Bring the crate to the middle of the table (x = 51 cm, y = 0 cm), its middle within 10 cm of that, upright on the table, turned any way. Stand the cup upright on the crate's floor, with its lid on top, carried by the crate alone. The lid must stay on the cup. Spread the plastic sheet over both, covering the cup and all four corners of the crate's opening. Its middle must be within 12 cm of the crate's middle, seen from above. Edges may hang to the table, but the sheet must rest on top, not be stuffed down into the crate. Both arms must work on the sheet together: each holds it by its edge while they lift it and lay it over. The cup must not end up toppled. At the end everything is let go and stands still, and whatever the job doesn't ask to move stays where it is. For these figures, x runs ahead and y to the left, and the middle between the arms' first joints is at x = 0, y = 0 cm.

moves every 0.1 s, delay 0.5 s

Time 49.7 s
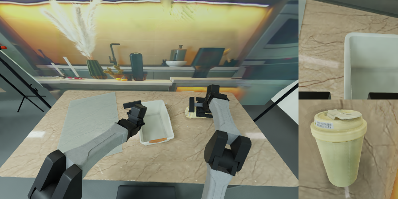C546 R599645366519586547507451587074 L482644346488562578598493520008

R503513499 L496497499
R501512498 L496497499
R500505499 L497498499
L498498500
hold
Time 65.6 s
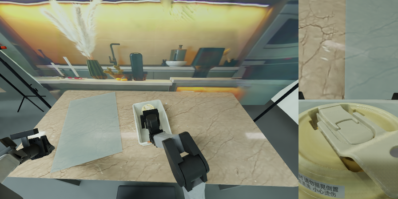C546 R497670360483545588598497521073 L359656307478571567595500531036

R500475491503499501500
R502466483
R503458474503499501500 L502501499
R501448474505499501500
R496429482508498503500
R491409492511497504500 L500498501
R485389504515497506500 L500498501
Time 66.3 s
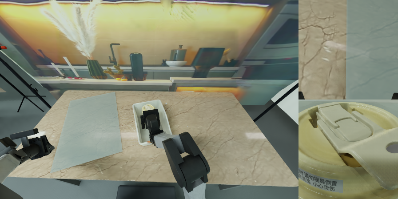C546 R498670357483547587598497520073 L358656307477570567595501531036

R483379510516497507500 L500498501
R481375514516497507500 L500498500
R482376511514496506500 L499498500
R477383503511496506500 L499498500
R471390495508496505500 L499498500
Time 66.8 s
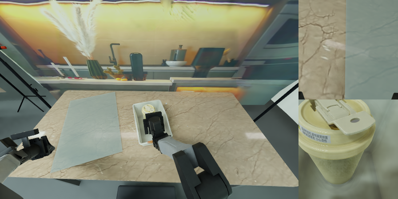C546 R504661344488556582598494519073 L359656307478571567595500531036

R452413481502495505500 L500498500
R436435469496494506500 L499498500
R426456462492494505500 L499498500
R424473461489495503500 L499498500
R428481461489497501500
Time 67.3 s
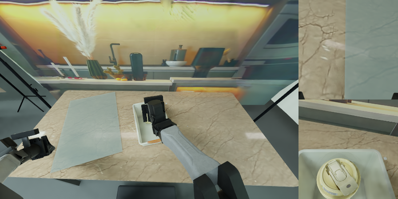C546 R501629349487552584598494519073 L359656307478571567595500531036

R431480462490499501500
R436488467494500501500
R440498473496500502500
R457521485499501504500
R467536498502502506500
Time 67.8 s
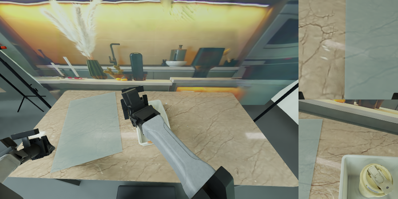C546 R475618336482566573596495528073 L359656307478571567595500531036

R474542509506502509500
R469538520511501514500
R460531527514500518500
R456526531516499520500
R455510532516499520500
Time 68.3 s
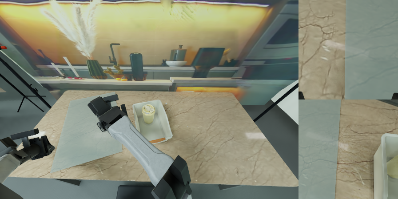C546 R458633323491579560594488531073 L359656307478570567595500531036

R457496530516499520500
R460477527516499519500
R463466524515499519500
R467463521514499517500
R469464519512499516500
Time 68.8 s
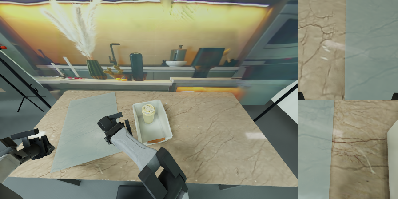C546 R459663323496582557594484529073 L359656307478570567595500531036

R471465517512499515500
R472466516511499515500
R473467515511499514500
R476469513509499512500
R481472511508499510500
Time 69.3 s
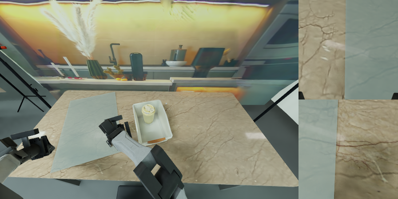C546 R456666326493580560595487529073 L359656307478570567595501531036

R485474509506499509500
R488478506505499507500
R491485504503499504500
R495494501
R499503498
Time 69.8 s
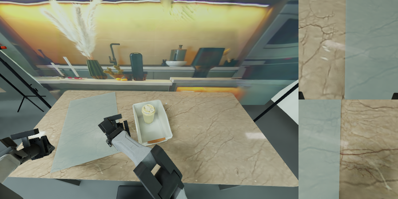C546 R453664329488576564596492528073 L359656307478570567595501531036

R502508496
R503509496498499498500
R504509497498500498500
R504509497498500498500
R504509497498500497500
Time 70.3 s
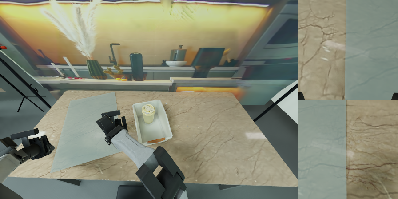C546 R449656332482570569596498528073 L359656307478570567595501531036

R504508497
R504508497
R504508498
R503507498
R502506499
R501503500
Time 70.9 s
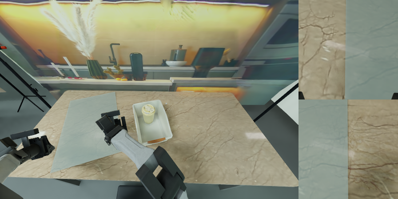C546 R449656331482571568596498528073 L359656307478570567595501531036

R500502501
R500502501
R498507506500500500463 L497506503
R496513510500499500463 L494513505500499499500
R494519514501499500476 L492520507
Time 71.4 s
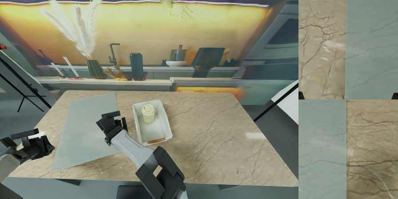C546 R449657331483572567596497528073 L359656307478570567595501531036

R492519516 L491528508
R491513516503498503509 L494531506
R491507516503499504500 L496529505
R492505516504499505500 L497527505
R494507515504500505500 L499529503
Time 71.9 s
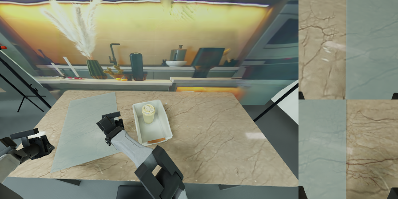C546 R450662330484574566596495529027 L358656308477570568595501531036

R495508514503500504500 L502531501
R498509512502500503500 L505531500499498497500
R500508510 L505525499499498497500
R501507508 L505520499499498498500
R502507507 L505518499498499498500
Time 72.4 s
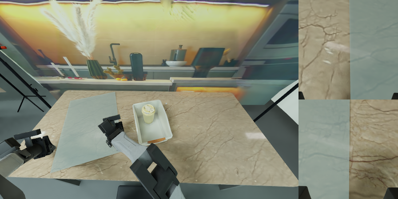C546 R448669332483574566595495530035 L354662310476569569595502531036

R502507506 L505518498498499497500
R503507506 L506518497498499497500
R503507506 L506519497498499497500
R503507505 L506517497498499497500
R503507503 L504511498498499497500
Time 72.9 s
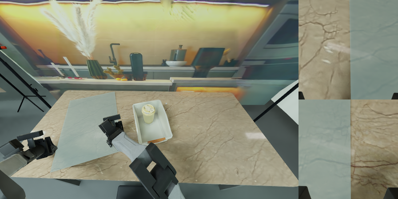C546 R447670334481572567595497530035 L354665311476568569595502531036

R504506500 L502506499
R504506499 L503506498
R504506498 L502506498
R504506498 L503506498
R504506498 L503506498
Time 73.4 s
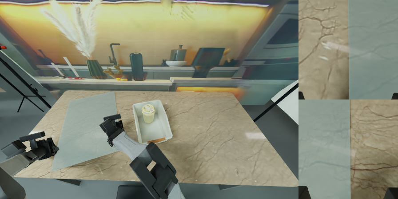C546 R446670335480571568595498530035 L355668311476569568595501532036

R504506498 L503505498
R504506498 L503505498
R504506498499500498466 L503505498498500499464
R504506498499500498466 L503505498499500499464
R506506498499501497478 L500506496498499500478
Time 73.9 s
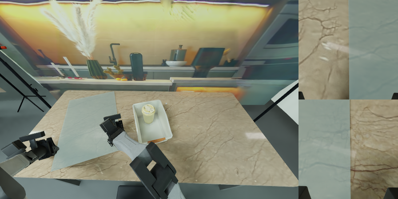C546 R446670335480571568595498530035 L355668311476569569595501532036

R505506496498501497494 L499506493498499499494
R504506496498501497494 L500505494498499499494
R504506496498501497494 L500505494498499499494
R504506496498501497494 L500505494
R504506496498501497494 L500505494
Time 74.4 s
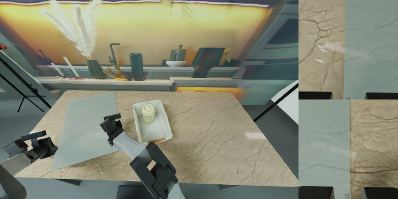C546 R446670336479570568595499530007 L356668312477568569595500531006

R504506496498501497494 L500505494
R504506496498500497494 L500505494
R504506496498501497494 L500505494
R504506496498501497494 L500505494
R504506496498501497494 L500505494
R504506496498501497494 L500505494
R496497496500501498494 L501497497499499500494
R488489495501501498494 L501489499501499500494
R490472501504501499494 L502471504504500501494
R493455507507501502494 L504454510507500502494
R497434518513500505494 L506434523512500503494
R497414529519501507494 L505415537518501506494
R498393540524502510494 L503399553524502509494
R498373549528502514494 L502390561528503511494
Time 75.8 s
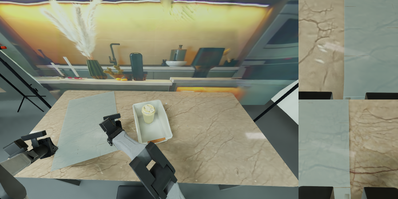C546 R446670337482571568595496530007 L356668312477568569595500531006

R498361552531503516494 L503388561529504511494
R498358551533502517494 L504388560530504511494
R499361547533502516494 L505386559531504511494
R501366544532502514494 L506382558532504511494
R503368542532502514494 L508380557532504511494
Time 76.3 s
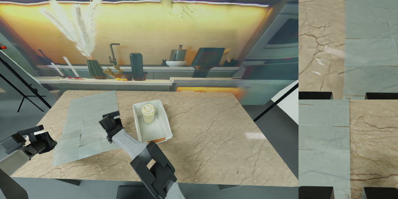C546 R449662343484566573595490530007 L359653320476562575595497533006

R504369542532502514494 L509380556532504511494
R509381540530502513494 L513385554530504511494
R514396538527502511494 L518394552529504509494
R530414532522502508494 L535409545524503507494
R543423528519501507494 L549418539522503506494
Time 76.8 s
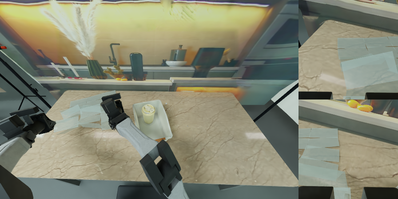C546 R450631361480542589596491525007 L360627340474540588595496530006

R559432520516499506494 L565429530518502505494
R568430514515498507494 L573433522516502505494
R572426506515497508494 L577433514515500505494
R569410502518496510494 L577429507515499505494
R567402500520496510494 L574430502515497504494
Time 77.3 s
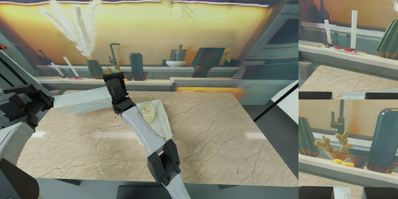C546 R459605379482517597598493520007 L369602359475516596597497526006

R565403499520495509494 L572434501514497503494
R565411498519495508494 L571439502513497503494
R564420498517494506494 L570439502513497502494
R563426494515494505494 L569436498513497502494
R562427489514494505494 L568439496512497501494
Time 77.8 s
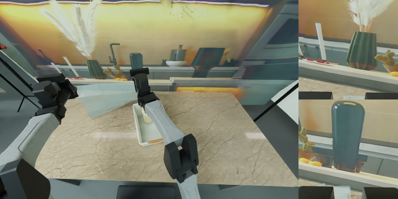C546 R491604389485518597598493516007 L401594370479510597598499522006

R547430461511495504494 L552455471506496500494
R533432435509495502494 L537469449501496499494
R515434413507495502494 L520479426497496499494
R504432409508494501494 L509474413498496497494
R502445412507495501494 L508473411499497496494
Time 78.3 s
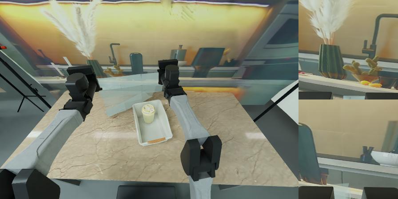C546 R523597395485513598599497516007 L433585374479503598598500521006

R505466415503496500494 L512481414499498495494
R510490421499498499494 L516502421496500494494
R510505426497498498494 L515520426493500494494
R507514431497498498494 L512533432491500494494
R506518435497497497494 L510537436492500494494
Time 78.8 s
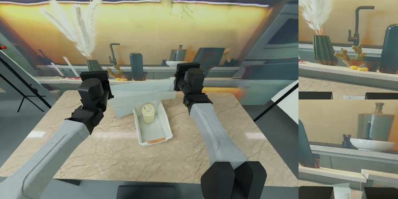C546 R535592369482519596598499518007 L445586352475513596597505524006

R504520442499497497494 L509538442494500493494
R504521448500497497494 L509538447495499492494
R502524458502497498494 L508539457497499492494
R502525466503498498494 L507540464498498492494
R501524476505498498494 L505541472499498492494
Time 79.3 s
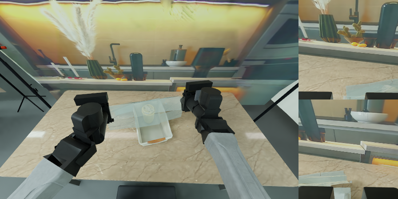C546 R541606340483535592598500518007 L451599324475528593597507524006

R500520484507498497494 L506540478500499491494
R499513494510498497494 L507534487502499490494
R499508501513498497494 L509528494505500489494
R501500508514499497494 L511517502507500488494
R501496513515499497494 L512512506508500488494
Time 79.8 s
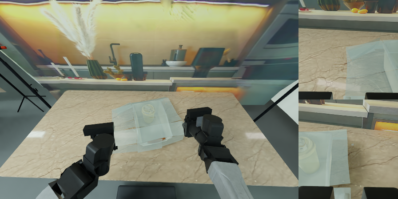C546 R543631321483551584598502519007 L453624306474541587597512524006

R502488517515500498494 L513502509508501489494
R503482517515500498494 L513496509508502490494
R503475516514501497494 L512489508508502491494
R504472515514501497494 L512486507507502492494
R504472513513501497494 L511485506507502492494
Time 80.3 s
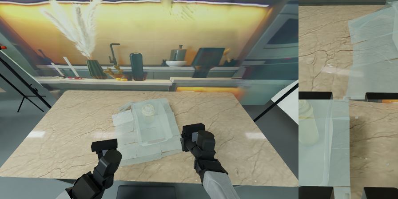C546 R543650314481557580598503521007 L451645299472548583596513525006

R503472513512501498494 L510485506506502493494
R503472512512501498494 L510484506507502493494
R503472512512501498494 L510484506507502493494
R503473512511501498494 L510484505506502493494
R501476509510501499494 L508487504505502494494
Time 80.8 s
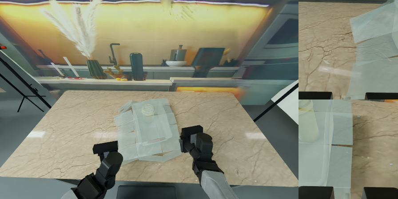C546 R542653315480555581597502523007 L452648300473547584596510526006

R500483506506500500494 L507492503503502496494
R499491503503500500494 L506495502501502497494
R498498501 L504497502
L503498501
R498500500 L502498501
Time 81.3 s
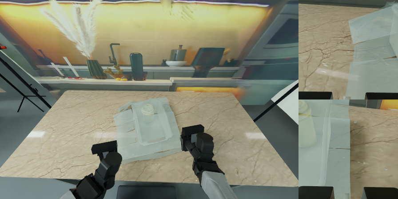C546 R544649317483549585598498521007 L453645301475545586596505526006

R498500500 L501497501
R498500500 L500497501
R498500500 L500498501
hold
R499502499
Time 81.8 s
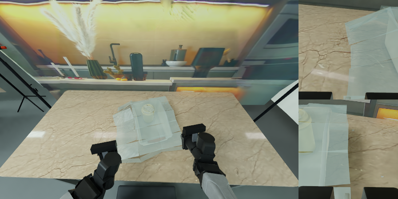C546 R544646318483546587598497520007 L454645301477545587597503524006

R499503498
R499503498
R499503498
R499502499
hold
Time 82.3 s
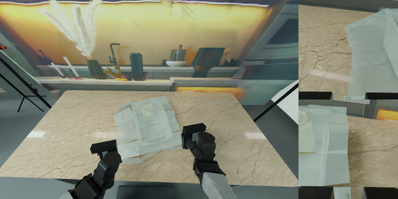C546 R544646319483546587598497520007 L455644302478544587597502524006

hold
hold
hold
hold
R499501500500500500538 L499501499500500501538
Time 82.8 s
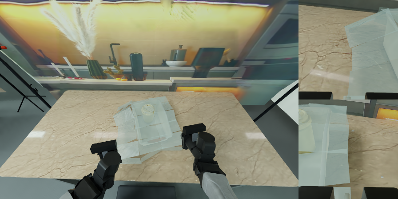C546 R544646318483547587598497520007 L455644302478544587597502524006

R500500500500500500538 L499500500500500501538
R500500500500500500533 L499500500500500501532
R501500500500500500511 L499500500500500501511
hold
hold
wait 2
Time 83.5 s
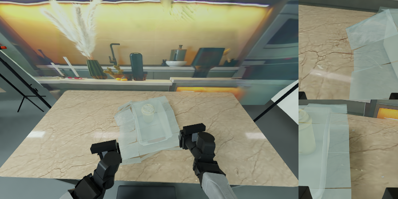C546 R544646318483547587598497520047 L455644302478544587597502524046

hold
hold
R502492500 L497492499
R504484501 L494484499
R512466500 L487464494
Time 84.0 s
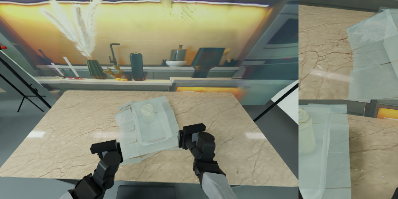C546 R544646318483547587598497521044 L455644302478544587597502524044

R520450499 L481449490
R530441492 L473443481
R532442486 L468448472497501501500
R525463482496497500500 L472469471494502503500
R515481482494496500500 L479485475492503504500
R502500485493495501500 L491503483490504504500
R497508488494496501500 L497509490492504503500
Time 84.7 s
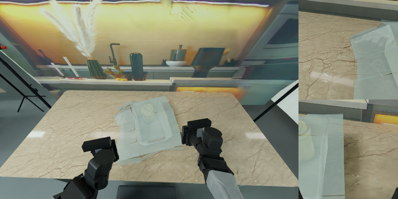C546 R549631320484544588598498519044 L450627301477540589597499526044

R497507492496498500500 L501509494494504501500
R500503496 L502507497496503500500
R501501497 L502505498497502500500
R502499498 L502504499
R502499499 L501502499
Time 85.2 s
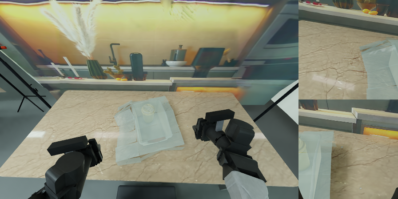C546 R557619316483545587598499520044 L441616293476541588596500526044

R502498499
R501498500
R501498500
hold
hold
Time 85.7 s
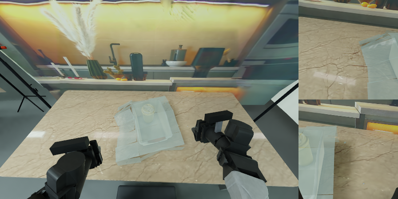C546 R556621315482547586598499521044 L441617293478544587597502524044

hold
hold
hold
hold
hold
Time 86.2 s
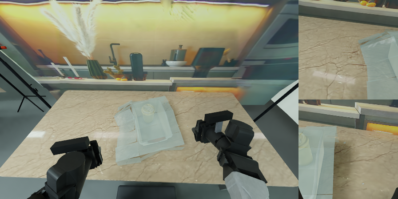C546 R557620315482547586598498521044 L441617292478544587597502524044

hold
hold
hold
hold
hold
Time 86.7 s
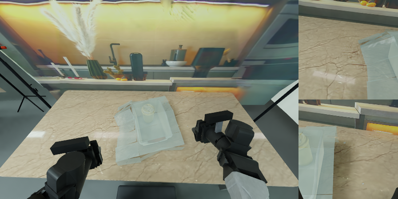C546 R557620315482547586598498521044 L441617292478544587597502524044

hold
hold
hold
hold
hold
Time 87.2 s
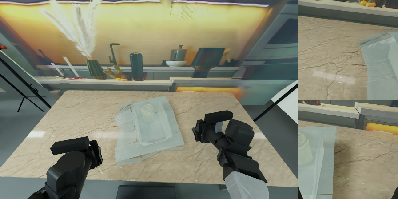C546 R557620315482547586598498521044 L441617292478544587597502524044

done
